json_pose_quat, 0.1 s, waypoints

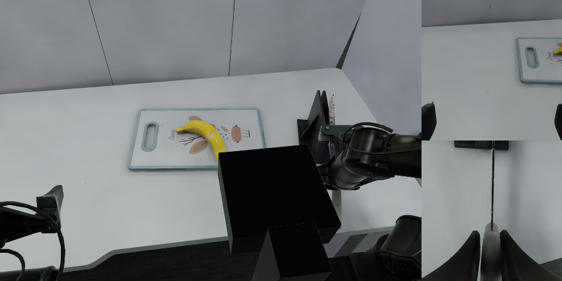R 173 -268 101, 36 -19 -91, -19 -97 13, 15. L 110 291 254, 86 -4 -50, -6 -100 -3, 100. Camera -164 37 659, 65 -7 -76, -11 -99 0
{"right": {"position": [0.173, -0.268, 0.101], "rotation": [0.081, 0.975, -0.084, 0.190], "gripper": 0.015}, "left": {"position": [0.110, 0.291, 0.254], "rotation": [0.002, 0.866, -0.033, 0.499], "gripper": 0.100}}

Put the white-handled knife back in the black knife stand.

{"right": {"position": [0.175, -0.266, 0.104], "rotation": [0.073, 0.974, -0.088, 0.194], "gripper": 0.000}}
